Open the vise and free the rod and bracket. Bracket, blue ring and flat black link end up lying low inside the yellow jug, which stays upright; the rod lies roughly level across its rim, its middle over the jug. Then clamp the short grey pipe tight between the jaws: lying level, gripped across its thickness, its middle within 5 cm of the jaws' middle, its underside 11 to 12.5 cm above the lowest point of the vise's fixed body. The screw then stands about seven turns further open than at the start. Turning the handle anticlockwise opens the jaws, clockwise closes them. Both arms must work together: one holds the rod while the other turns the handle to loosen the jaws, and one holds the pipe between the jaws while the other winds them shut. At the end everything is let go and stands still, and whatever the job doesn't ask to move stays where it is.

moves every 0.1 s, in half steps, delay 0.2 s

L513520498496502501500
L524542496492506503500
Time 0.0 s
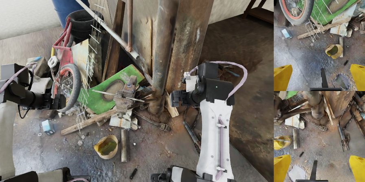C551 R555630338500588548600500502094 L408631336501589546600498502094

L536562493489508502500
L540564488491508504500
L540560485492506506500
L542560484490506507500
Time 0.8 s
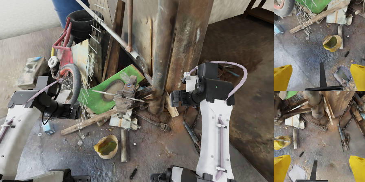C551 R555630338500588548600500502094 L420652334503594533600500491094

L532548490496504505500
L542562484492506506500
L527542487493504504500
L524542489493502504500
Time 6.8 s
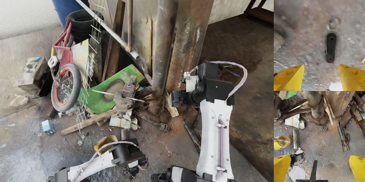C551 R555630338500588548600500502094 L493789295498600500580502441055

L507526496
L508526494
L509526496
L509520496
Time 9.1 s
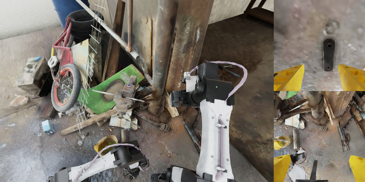C551 R555630338500588548600500502094 L495796295500600500580500440055

L505530489
L499528496
L497526499
L496524501
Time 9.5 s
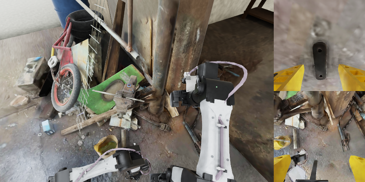C551 R555630338500588548600500502094 L498802291501600500580499441055

L496516501
L493512500
L493512500
L493512500
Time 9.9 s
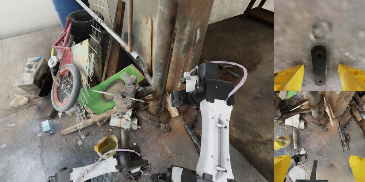C551 R555630338500588548600500502094 L498804291500600500581500441054

L493512500501498502460
L493512500501498502460
L487506502502498503468
L487506499499500503480
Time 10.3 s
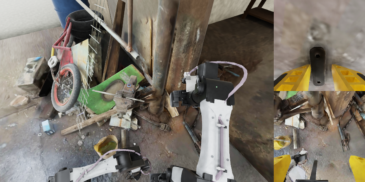C551 R555630338500588548600500502094 L499804291501600500581499441033

L487506499499500503480
L487506499499500503480
R491502504501492502490 L487506499
R482506509505486504490 L487506499
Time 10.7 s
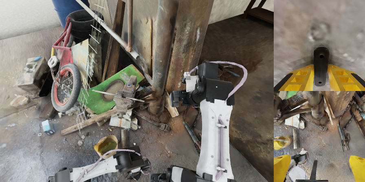C551 R555630338500588548600500502094 L499804292500600500581500442021

R468512517507472507478 L487506499
R453516520509462511483 L487506499
R441516520513452513485 L487482499
R434514520514448514493 L487456499
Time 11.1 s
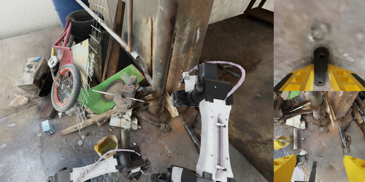C551 R554631340496587550600500507072 L499804292500600500581500442021

R435510515514450514492 L486428500
R438506512514454514495 L506402508
R443504512513458513500 L537382519504500492490
R454502507509468511500 L543406522505500489490
